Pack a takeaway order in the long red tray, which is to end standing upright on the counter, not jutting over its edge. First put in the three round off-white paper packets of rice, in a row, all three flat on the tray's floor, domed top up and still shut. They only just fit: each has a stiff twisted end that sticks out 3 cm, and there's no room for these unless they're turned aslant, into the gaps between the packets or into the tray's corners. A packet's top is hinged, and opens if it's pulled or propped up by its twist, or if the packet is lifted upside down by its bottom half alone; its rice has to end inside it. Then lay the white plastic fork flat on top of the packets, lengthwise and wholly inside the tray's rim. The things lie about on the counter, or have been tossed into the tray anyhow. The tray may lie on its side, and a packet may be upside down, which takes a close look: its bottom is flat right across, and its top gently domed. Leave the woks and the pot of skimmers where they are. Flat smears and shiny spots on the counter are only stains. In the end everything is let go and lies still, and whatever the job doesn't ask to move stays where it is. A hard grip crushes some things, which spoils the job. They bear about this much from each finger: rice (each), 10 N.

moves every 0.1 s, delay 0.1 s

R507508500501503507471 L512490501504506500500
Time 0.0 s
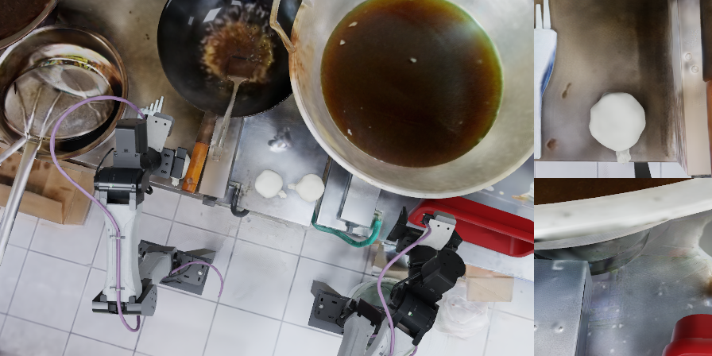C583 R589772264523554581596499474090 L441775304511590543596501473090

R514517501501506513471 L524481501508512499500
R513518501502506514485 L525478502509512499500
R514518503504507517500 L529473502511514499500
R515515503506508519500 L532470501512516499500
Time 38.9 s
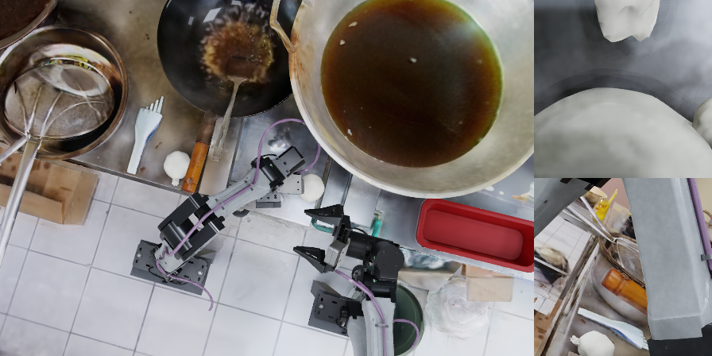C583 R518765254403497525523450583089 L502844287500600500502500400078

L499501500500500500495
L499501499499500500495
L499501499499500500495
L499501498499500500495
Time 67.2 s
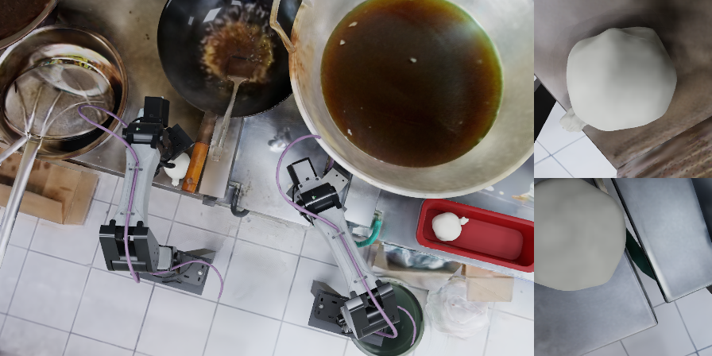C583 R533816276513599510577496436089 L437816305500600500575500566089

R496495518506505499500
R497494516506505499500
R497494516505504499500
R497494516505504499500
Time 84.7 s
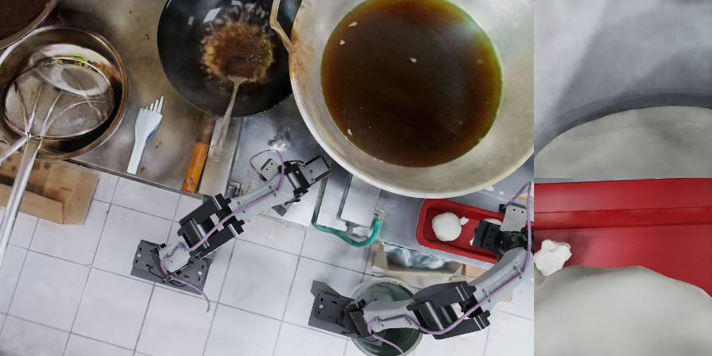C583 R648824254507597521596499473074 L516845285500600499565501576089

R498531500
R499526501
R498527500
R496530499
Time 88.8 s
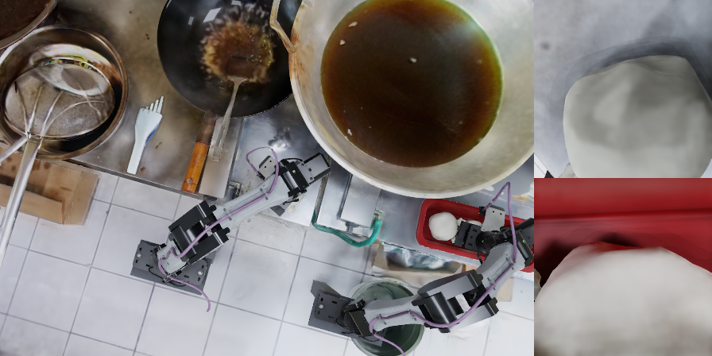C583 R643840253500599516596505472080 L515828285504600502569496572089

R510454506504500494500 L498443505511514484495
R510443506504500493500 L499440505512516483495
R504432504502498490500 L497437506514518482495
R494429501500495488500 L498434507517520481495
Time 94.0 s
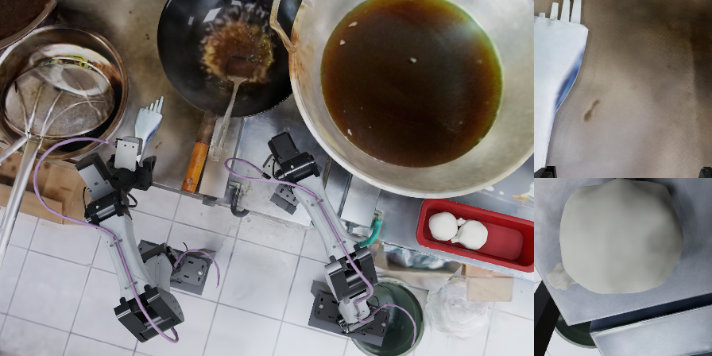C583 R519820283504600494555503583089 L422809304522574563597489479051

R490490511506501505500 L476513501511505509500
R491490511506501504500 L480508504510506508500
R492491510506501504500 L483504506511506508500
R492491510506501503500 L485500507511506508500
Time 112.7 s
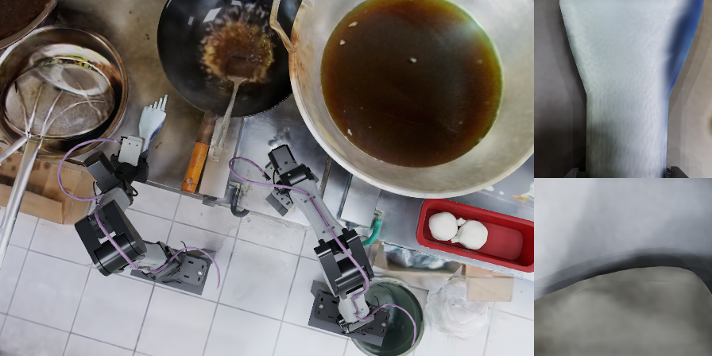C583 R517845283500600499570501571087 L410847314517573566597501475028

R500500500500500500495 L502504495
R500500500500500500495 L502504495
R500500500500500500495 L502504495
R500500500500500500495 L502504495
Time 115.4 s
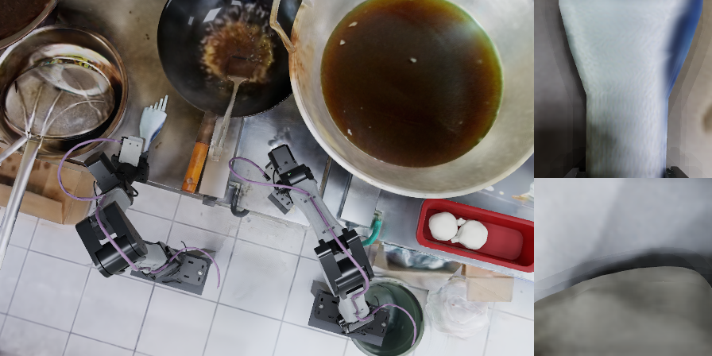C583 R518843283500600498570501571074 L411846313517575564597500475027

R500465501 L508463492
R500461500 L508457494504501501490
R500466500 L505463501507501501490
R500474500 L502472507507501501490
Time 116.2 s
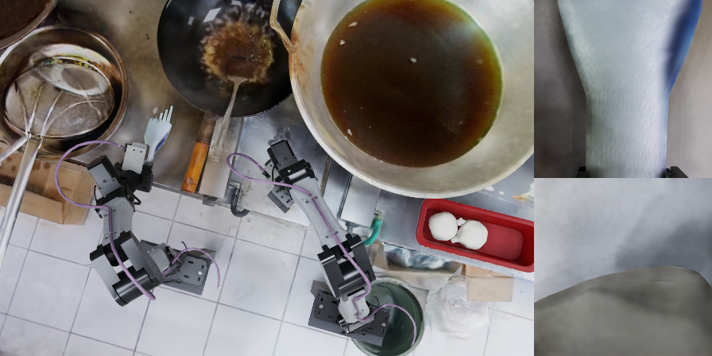C583 R518836283501600497570502571074 L415840305518580557597495476027

R500487501503500501500 L495479517511502503490
R499490501 L495480516510502502490
R499496501 L496483514508501502490
L497490509505501501490
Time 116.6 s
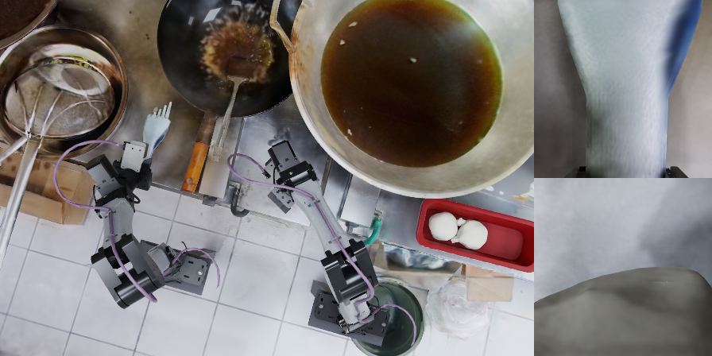C583 R518832283500600499570501571074 L415836308517576562597499475027

L499496504
hold
hold
hold
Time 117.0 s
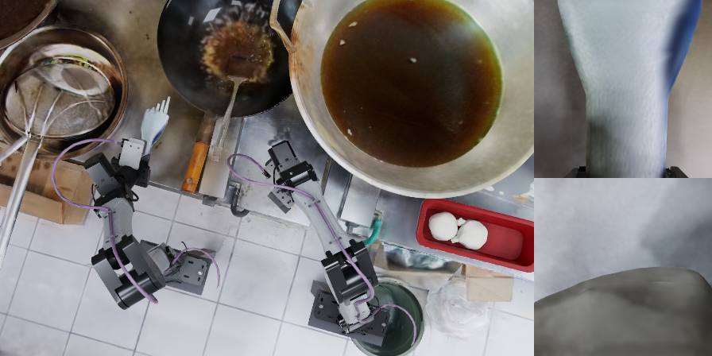C583 R517832283500600499570501571074 L414834310517575564597500474027

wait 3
L500502499
L500502499
L500502499
L500502499
R513484490502497497500 L509480496502495497490
R525467479504493494500 L518458495504490493490
R538451469505490491500 L519439493508484491490
R545441463506488490500 L516435492508480488490
R552445463506489489500 L507443490507476486490
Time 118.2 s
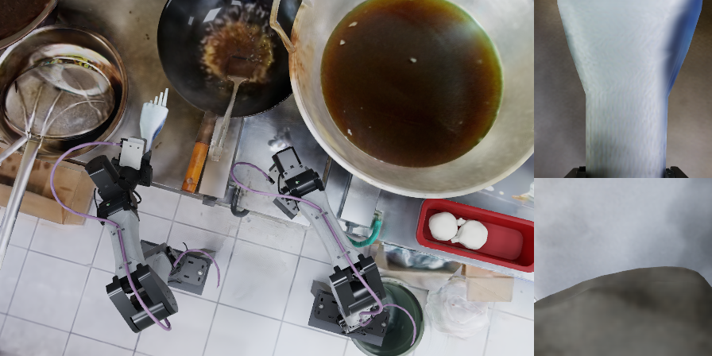C583 R524819278503600507566493575074 L419815309514565575598499482027

R558454461504491488500 L502449490506475485490
R556467464501494488500 L500459490505477485490
R551475469499496490500 L499464492505480486490
R546481473498498491500 L499467493505482487490
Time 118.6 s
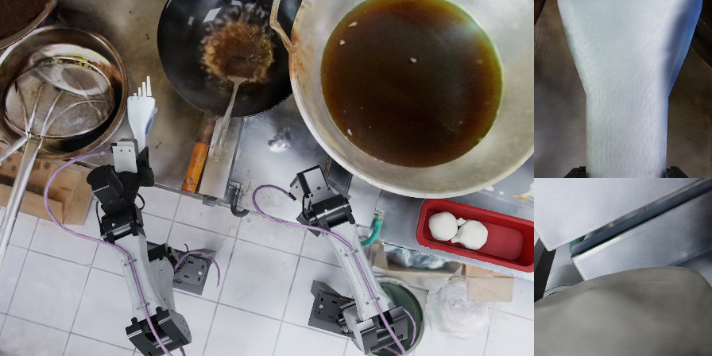C583 R537805270509599514562484577074 L421800308508556582599489498027

R534489479497498493500 L498478495503486491490
R534491479497499493500 L501475495504488491490
R537491478497501494500 L503472494505489490490
R544488476498503494500 L506465493507488489490
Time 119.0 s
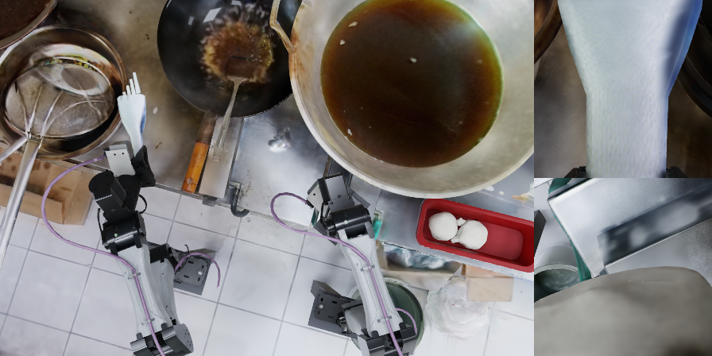C583 R549800265514598513563481575074 L423790306504551586597478509027

R535490480498502494500 L503470494507490491490
R534492479497502494500 L506471493507491490490
R537495480496503494500 L509473492506492488490
R543494478495505495500 L515468490507494486490
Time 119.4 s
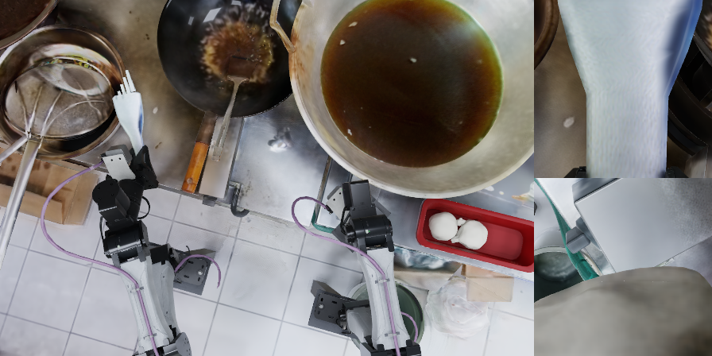C583 R560796261517598512567479571074 L427780304504543590594467511027

R535495481496504495500 L510471492506494489490
R533496480495504495500 L511474491505495488490
R535496480495505495500 L516476490504497487490
R542495478495507495500 L521475488504499486490
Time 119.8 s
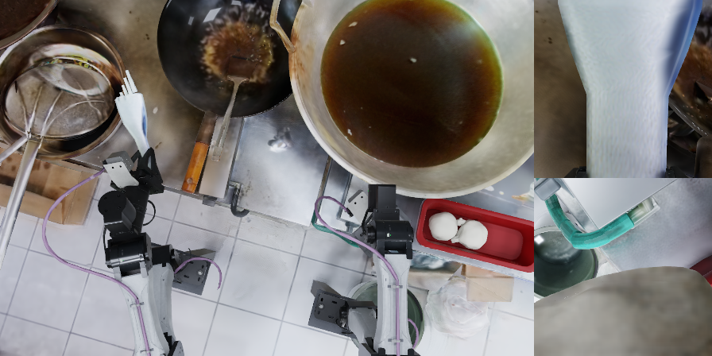C583 R572795257521598507573480565074 L434770301510535593589456507027

R534495481496505496500 L514479490504498489490
R532495481496504496500 L513480490503499488490
R534495481495506497500 L515483489502500488490
R541495480495508497500 L522481487502503487490
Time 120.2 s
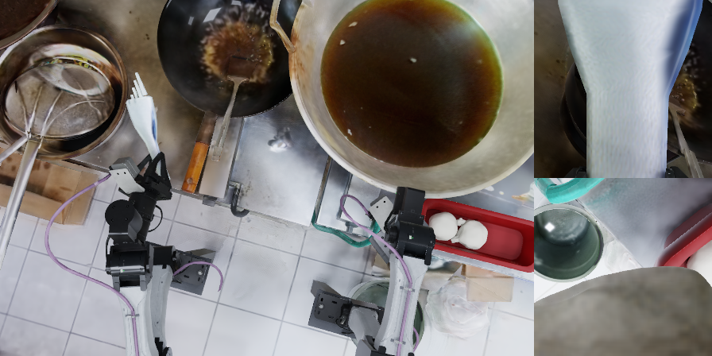C583 R583794252523597501579480557074 L442764297519531593584445501027

R532496484495506497500 L516483489502502489490
R532500486495507498500 L516485490501502489490
R534504487494509500500 L518486489499503488490
R539505487495512500500 L524486487499506488490
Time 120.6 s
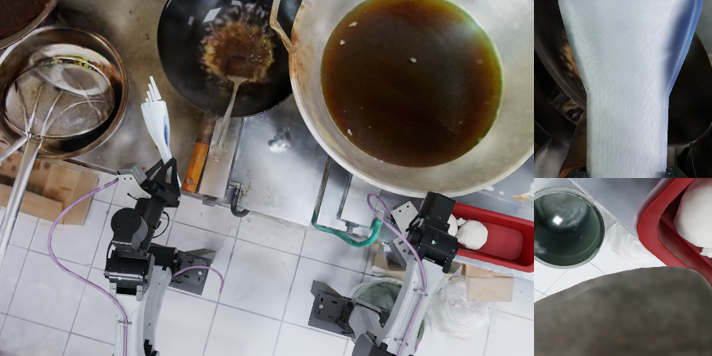C583 R594793247524597496586480547074 L450760293531528591577436493027

R542506490497514501500 L526485485498507488490
R542507493498514502500 L526487485496508488490
R537507497500512502500 L522490488496507490490
R537509500502513502500 L523495489494506491490
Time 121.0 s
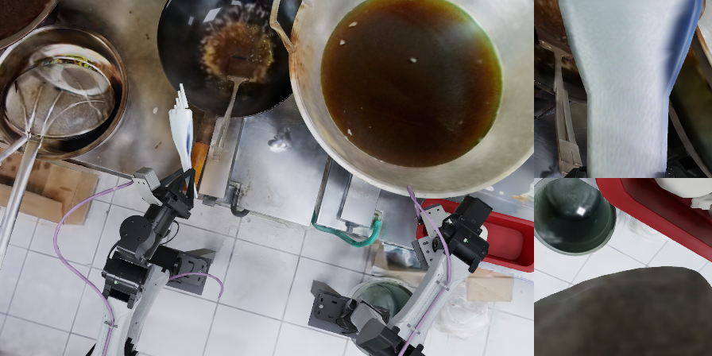C583 R607795244521597489593483532074 L460756287546526585568429484027

R537511503504513503500 L528500490492508492490
R535511504505513503500 L527502491492507494490
R536512505506513503500 L527506494491505496490
R534513506507514503500 L529509494490505499490
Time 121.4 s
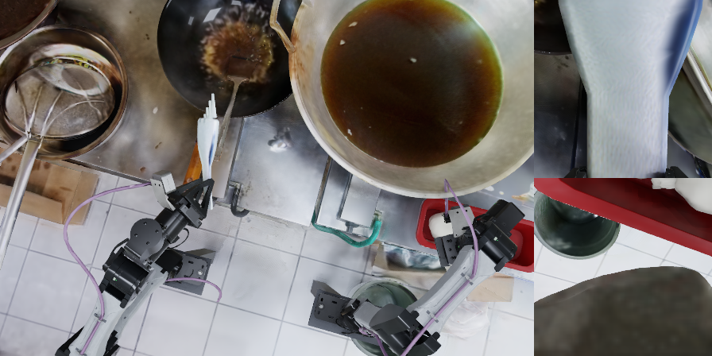C583 R620798243517598488598485516074 L472756281561529573560422480027

R535513507508514503500 L530511494490505500490
R536514508509515503500 L528517499490502503490
R535515508509514503500 L526523502492500506490
R536515509510515503500 L526527504493499509490
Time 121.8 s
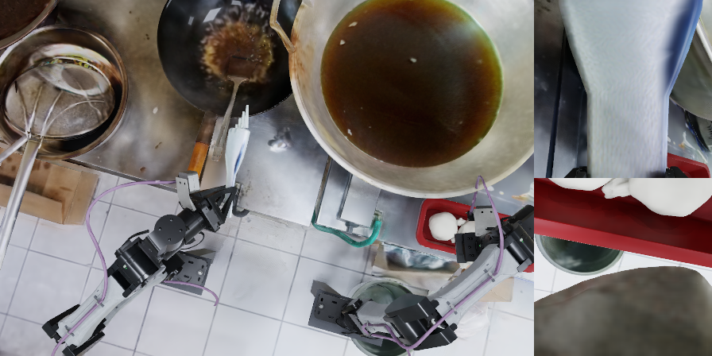C583 R630801244513599492599487501074 L483761278568538563560422482027

R525512508508511502500 L517520506495497507490
R526512508508511502500 L515523508497495509490
R528513508509511502500 L515525508499495510490
R535515509511513502500 L519530506499497513490
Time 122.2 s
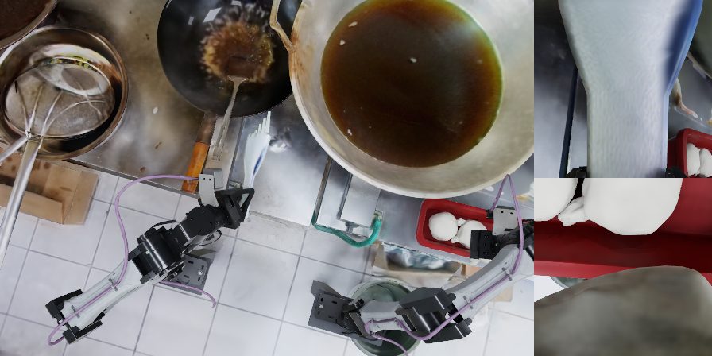C583 R641804246510599498599490487074 L493771278565551556568428486027

R528514506509510502500 L513524507500496510490
R528515507510510502500 L512527508502495511490
R529514509511511501500 L513528508503495511490
R536515511513512501500 L517536507503496514490
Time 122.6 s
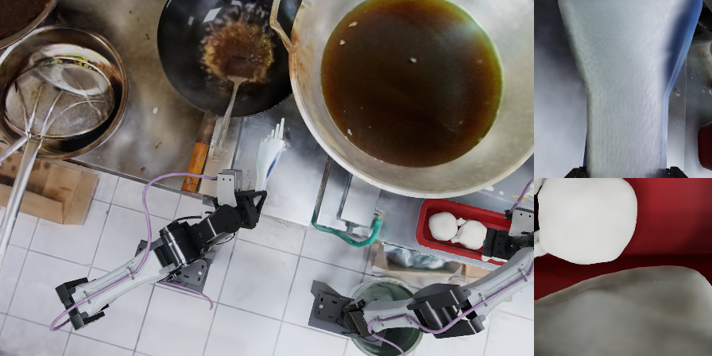C583 R650808247509599505597492475074 L499779277559560553577437486027

R529514508510510501500 L511531509503495512490
R530515508511510501500 L510532508504495512490
R531515509512510501500 L510532508506496512490
R538516510514512501500 L514539507506496515490
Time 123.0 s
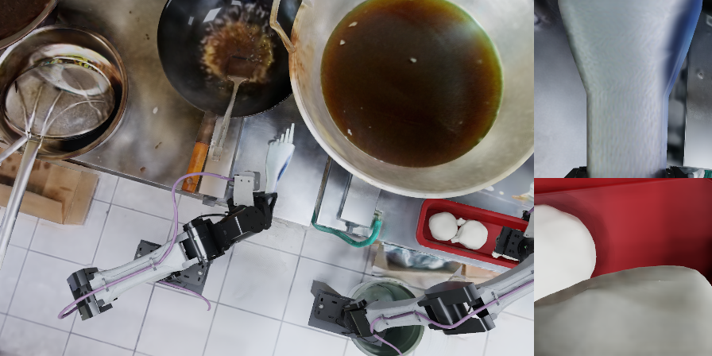C583 R658812247509599511594495465074 L504789278552568552583447486027

R530514509512509501500 L508532507505496512490
R517510507508506501500 L506532507506496513490
R505504507506502501500 L506532507508496513490
R502501507505501500500 L510540506509497516490
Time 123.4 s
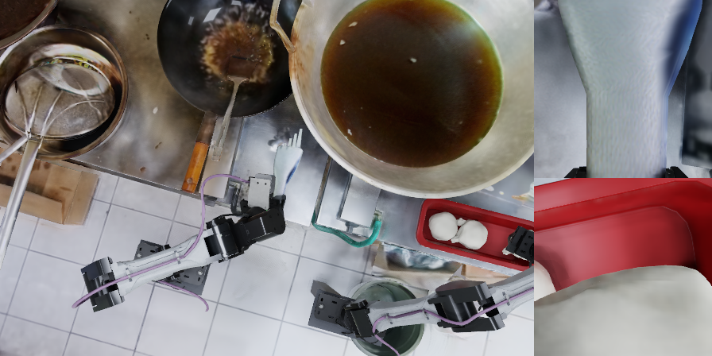C583 R667815248510598518590499456074 L510800277542574553590460484027

R502501507504500500500 L505533506508497513490
R501501506503500500500 L503532506509497512490
R501502505 L503532506510497512490
R501502503 L506541505511498515490
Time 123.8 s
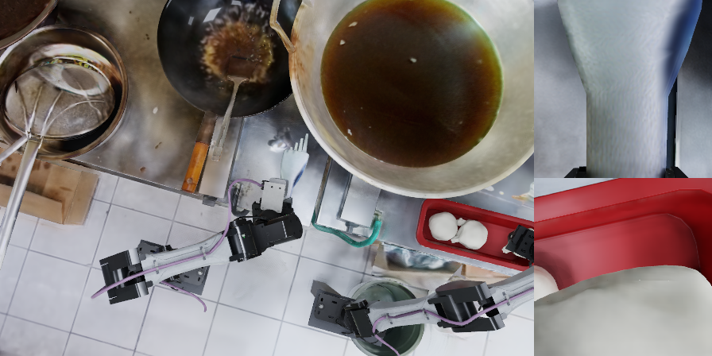C583 R667815249510597520590500456074 L514810277535577554594470482027

R501502502 L501535505509498514490
R500502500 L500533505510498513490
R500502500 L500532505512499513490
R500502499 L503540503513500515490
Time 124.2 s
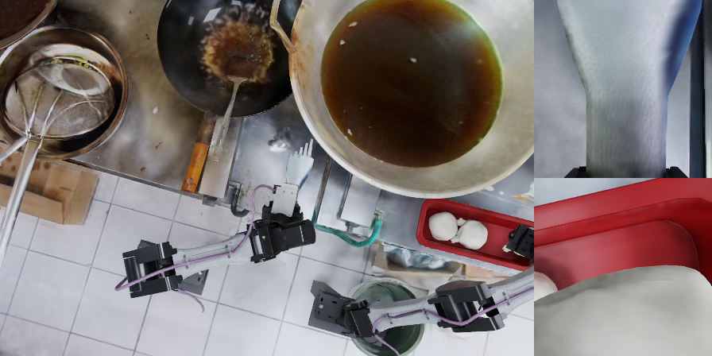C583 R667815249510597522590500456074 L518823276525578557596484479027

R500502499 L500532504512500513490
R500502499 L498529506511499510490
L498523508511498507490
L497526507510498507490
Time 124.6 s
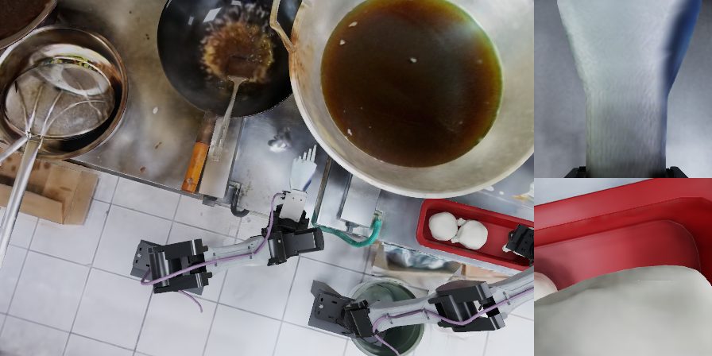C583 R667816249510597521590501456074 L520834275519577560597495476027

L494523506509498507490
L493518507508498505490
L492514507508498503490
L490515506507498504490
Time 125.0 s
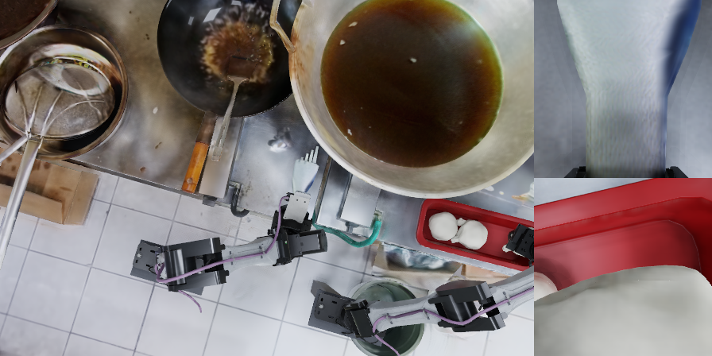C583 R667816249510597521590501456074 L522840275518577562597497476027

L487516506506498505490
L487513505506498505490
L487512505506498505490
L487513505506498505490
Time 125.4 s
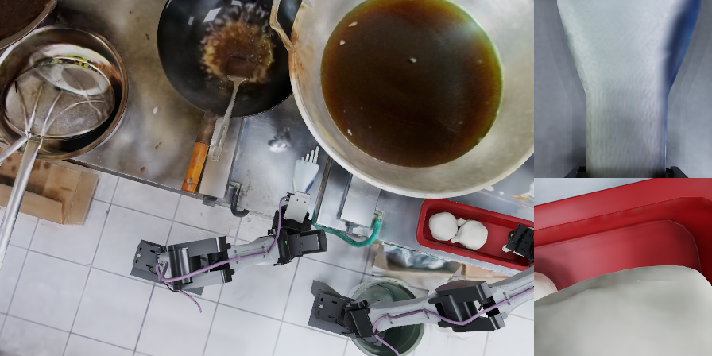C583 R667816249510597521590501456074 L522843275518576562597496476027

L486514505506498505490
L485514505506498506490
L486511505506498506490
L487508505506498505490
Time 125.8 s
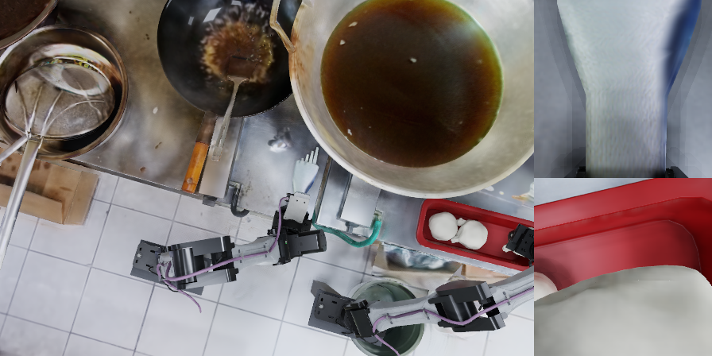C583 R667816249510597521590501456074 L522846275518576562597496476027

L486506505506498505490
L486506505506498506490
L485506504506498506530
L485506504506498506530
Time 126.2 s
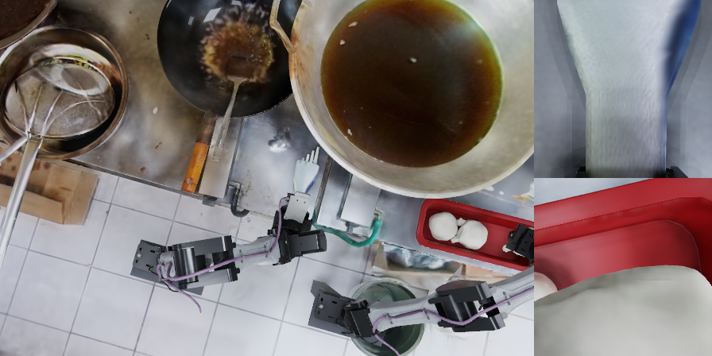C583 R667816249510597521590501456074 L522846275519576563597496476032

L486505504505499506520
L490503503503499504500
L494502502502499503500
L496501501
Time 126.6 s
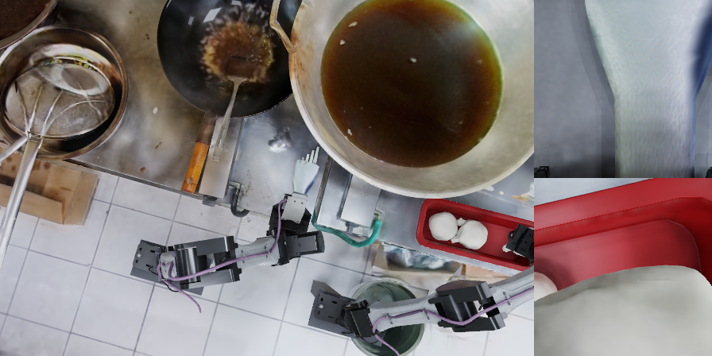C583 R667816249510597521590501456074 L519847276515573566597501477056

L497501500
L498502499
L498501499
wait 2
R499509499494500503500
R498518499487500507500
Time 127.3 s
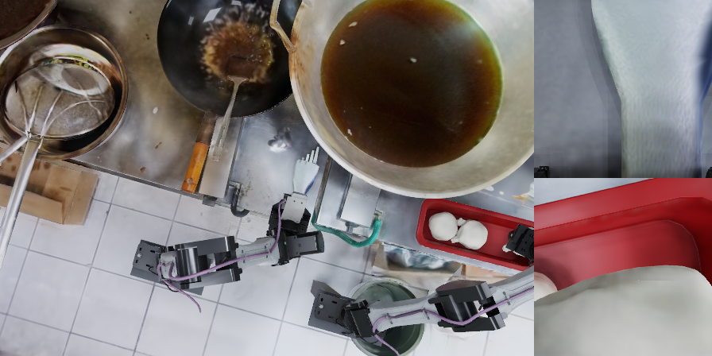C583 R668816249510597521590500456074 L519847276514573567597501478056

R497529497482500509500
R490537496479500512500
R485537493483500511500
R487533491488501508500
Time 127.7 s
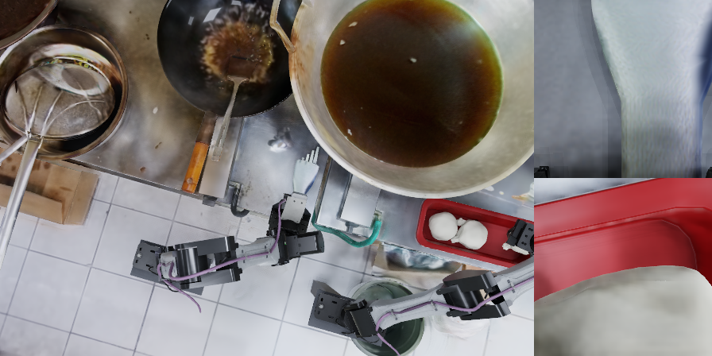C583 R669826251503600507590500457074 L519847276514573567597501478056

R490525490493502504500
R493522492495502502500
R496520495497501501500
R499516498
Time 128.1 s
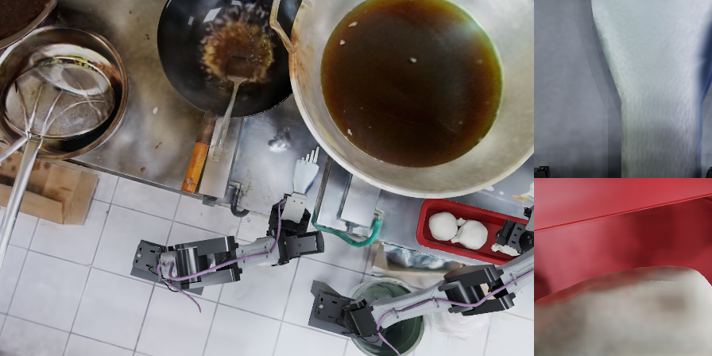C583 R667835249498600501590503456074 L519847276514573567597501478056

R500515499
R498514498
R498513498
R497509497
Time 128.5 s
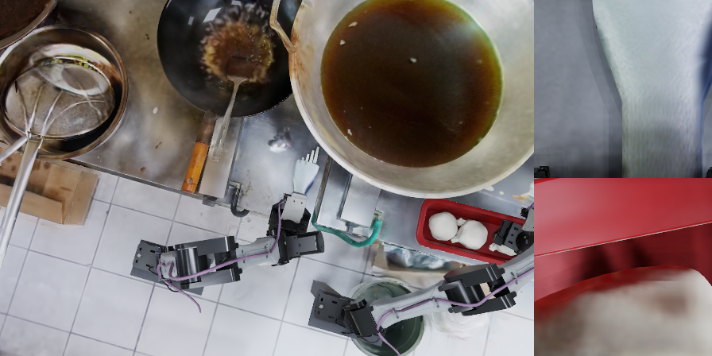C583 R667838249499600502590502456074 L519847276514573567598501478056

R497509497
R496510497
R495512496
R495513496
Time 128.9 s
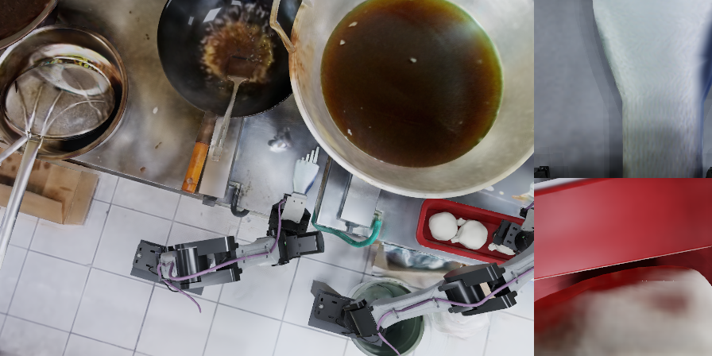C583 R668840249500600502590501456074 L519847276514573567598501478056

R495511496
R495508497
R495506497
R495506497498501501514
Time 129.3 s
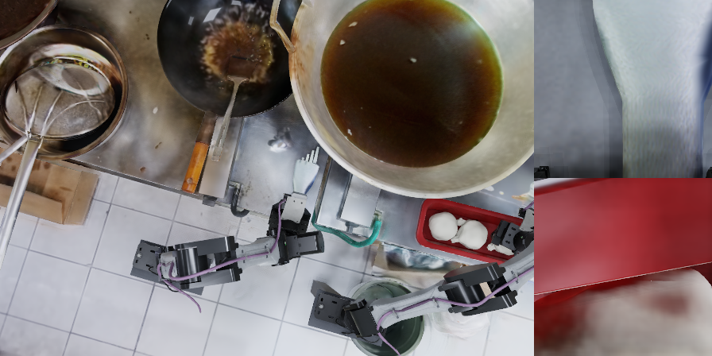C583 R668842249500600502590501456074 L519847276514573567598501478056

R495506497498501501506
R494506497
R496503497
R497500498
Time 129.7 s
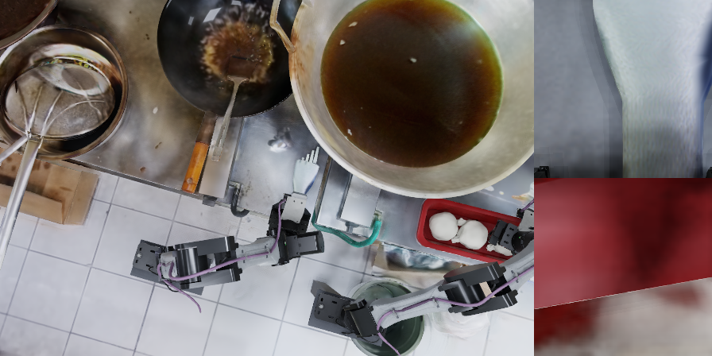C583 R667843249500600501590501456080 L519847276514573567598501478056

R497499499
R498498500
R499497500
R499497501
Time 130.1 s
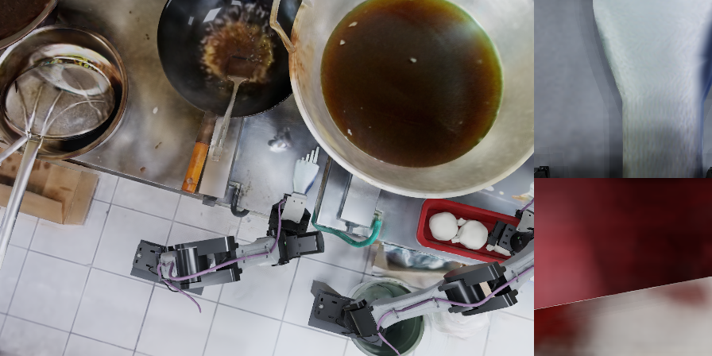C583 R667844248499600500589501455080 L519847276514573567598501478056

R499497501
R499497501
R499497501
R499497501
R499497501
R499497501
R499497500
R500497500
R500497500
R500497500
R500497499
R500498500
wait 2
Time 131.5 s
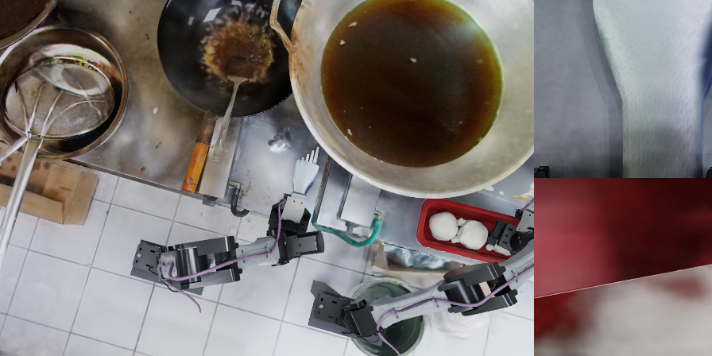C583 R666843248499600500590500456080 L519847276514573567598501478056

hold
hold
R500494500 L503486498
R500486500 L505471496
R501486500 L505472496
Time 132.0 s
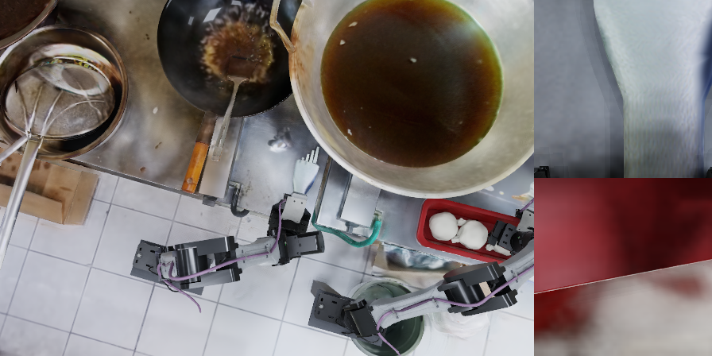C583 R666843248499600499590501456080 L518847275512575565597505477056

R502481500 L506459497498503498500
R503478501 L505450498496506497500
R502481501 L507451500496506495500
R502480501 L503448503496507495533
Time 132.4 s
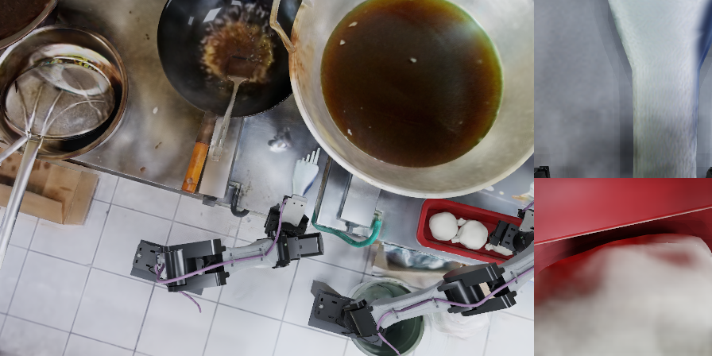C583 R666838248499600499590501456080 L516838272512580559595508471056

R501481500 L496451506495508496533
R502480500 L491448507494509497518
R502484500 L498457507497507496500
R502474500 L494449508497508494500
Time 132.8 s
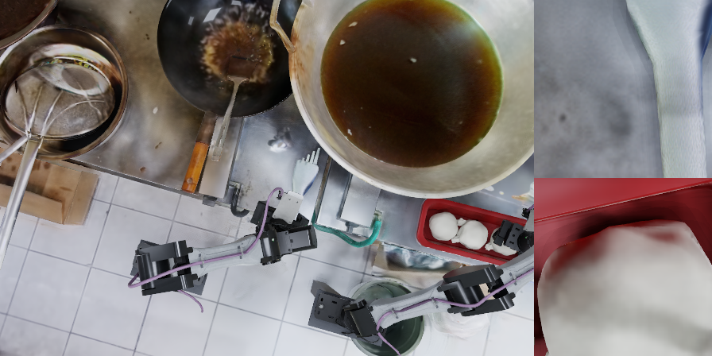C583 R667833248499600500590500456080 L510826271514586550593507463089

R501464500 L487442509496509493500
R490453501499506498500 L477429512497510490500
R474455501496512499500 L474421513498510488500
R450464499493518502495 L471424511501510487500
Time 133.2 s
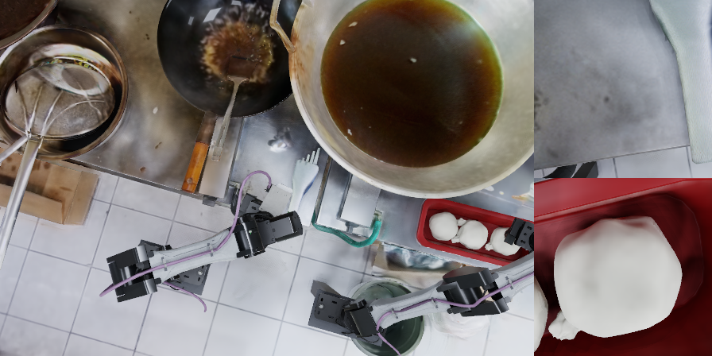C583 R665819249504600501588497452080 L501810273521589541589500455089

R441461501493521500495 L468430510502510488500
R445467500494520498495 L470441508504508489500
R456473499496518496495 L475447507506506489500
R464483498496516497495 L479453507507505489500
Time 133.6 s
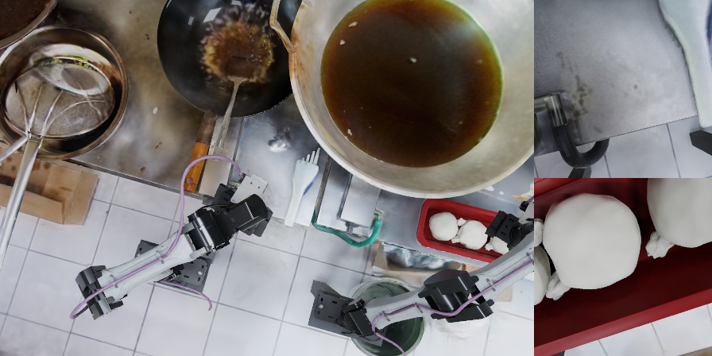C583 R646805251504600496580494440072 L489794274530588537586491450089

R476493497496513499495 L487461508507503490500
R475494498497511499495 L485460508509502489500
R471493498497510498495 L483458507510501489500
R464490498498510497495 L477453508512500487500
